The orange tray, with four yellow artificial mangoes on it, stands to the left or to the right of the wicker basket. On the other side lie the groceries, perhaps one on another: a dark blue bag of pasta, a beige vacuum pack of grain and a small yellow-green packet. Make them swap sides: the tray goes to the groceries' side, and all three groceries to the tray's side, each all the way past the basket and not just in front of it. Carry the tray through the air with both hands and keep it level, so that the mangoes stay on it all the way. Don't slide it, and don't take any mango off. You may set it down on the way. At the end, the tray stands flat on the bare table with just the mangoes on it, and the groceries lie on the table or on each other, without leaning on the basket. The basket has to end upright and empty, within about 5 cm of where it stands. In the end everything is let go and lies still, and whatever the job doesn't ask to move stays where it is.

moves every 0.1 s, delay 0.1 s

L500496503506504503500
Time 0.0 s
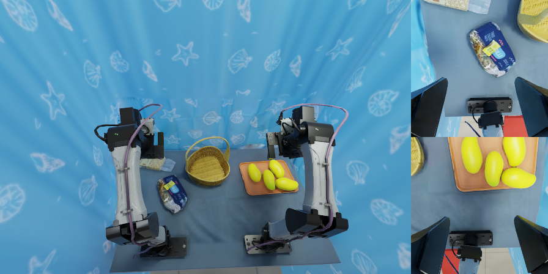C549 R580648350499589546600499503087 L445645347500586550600498502087

L501492507511507505500
L502495510515512508492
L504493512518515509492
L509506514521525513487
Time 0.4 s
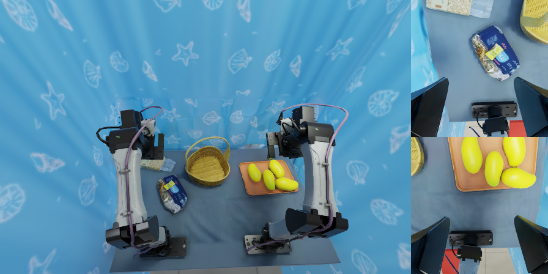C549 R580648350499589546600499503087 L444648348500584554600502498083

L514517518523533515492
L519534516524541517488
L522538516526545518493
L523540512526545516491
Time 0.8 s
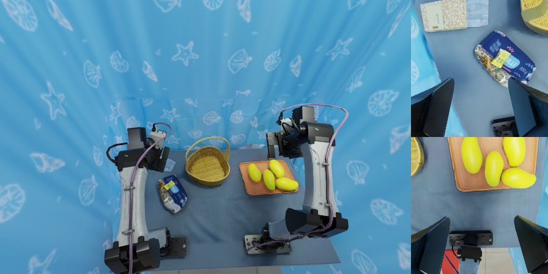C549 R580648350499589546600499503087 L448661348508578562594514470068

L523538509526544514495
L519535506518536509494
L515534504511528505500
L508533504501517500500
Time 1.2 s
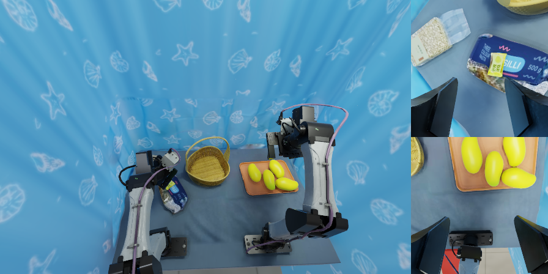C549 R580648350499589546600499503087 L454681346526572564575527439060

L505538501493510497500
L503533501490505496500
L503528499491503496500
L502513500496502497500
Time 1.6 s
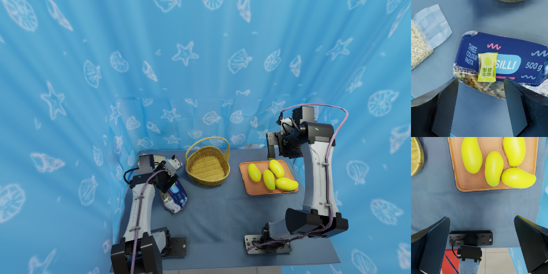C549 R580648350499589546600499503087 L455694345533578554569519431059

L502504501
L502500501
L502499501502502498500
L502499501
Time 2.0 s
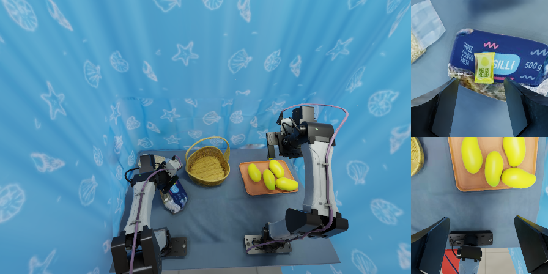C549 R580648350499589546600499503087 L455696345533579551569516430059

L502499501
L502500500
hold
hold
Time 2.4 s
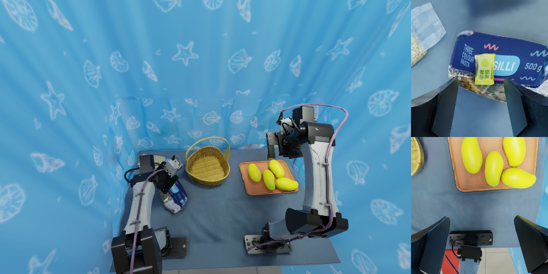C549 R580648350499589546600499503087 L456696345535578552569516429059

hold
hold
hold
L499505501497499500500
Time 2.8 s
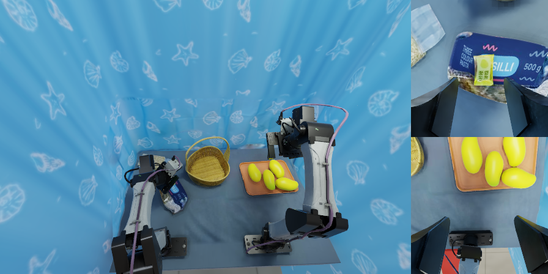C549 R580648350499589546600499503087 L456696345536578552568516429059

L498510503494498499500
L497519503490498498500
L497524504488498498500
L497521505489498498500
L497518505490499499500
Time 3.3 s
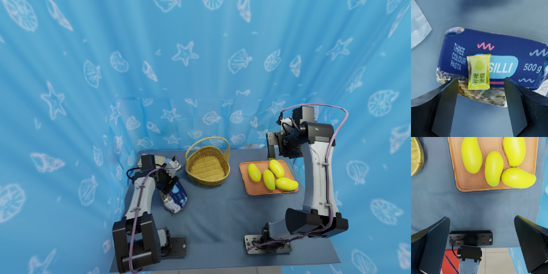C549 R580648350499589546600499503087 L456704344538582543569506428059

L497511506493499499500
L497506508495499500500
L497502507497499500500
L497502504497499500500
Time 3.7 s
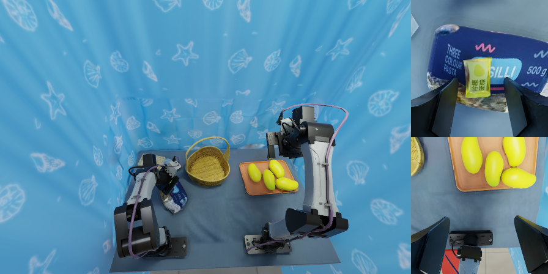C549 R580648350499589546600499503087 L456708345539584537569500428059

L498501502
L498501502
L498501502
L498500502
